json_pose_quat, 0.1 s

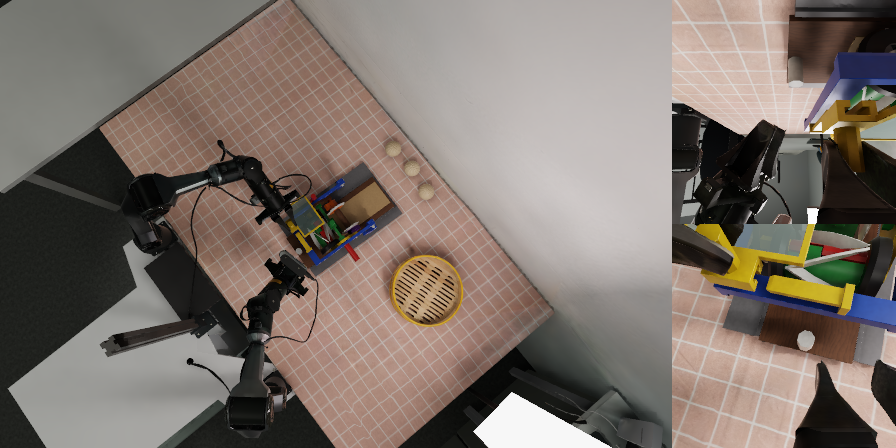R 287 -55 107, 52 19 -83, 22 -97 -9, 35. L 352 48 144, -3 -77 -64, 100 -5 2, 16. Camera 341 -178 1400, 9 11 -99, 78 -63 0
{"right": {"position": [0.287, -0.055, 0.107], "rotation": [0.074, -0.953, -0.093, -0.278], "gripper": 0.035}, "left": {"position": [0.352, 0.048, 0.144], "rotation": [0.298, 0.658, 0.622, -0.303], "gripper": 0.016}}

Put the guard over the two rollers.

{"right": {"gripper": 0.034}, "left": {"position": [0.353, 0.048, 0.136], "rotation": [0.298, 0.660, 0.620, -0.302], "gripper": 0.000}}
